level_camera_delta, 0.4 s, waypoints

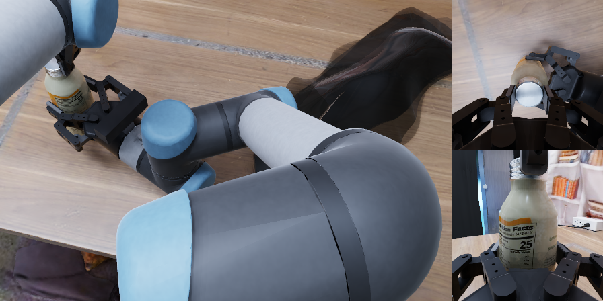R -275 710 500, -79 0 61, 61 0 79, 63. L -269 607 494, 0 100 0, 91 0 -41, 35. Camera 794, 0 88 48, 100 0 0

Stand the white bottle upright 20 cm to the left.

R500500500500500500482 L500500500500500500540
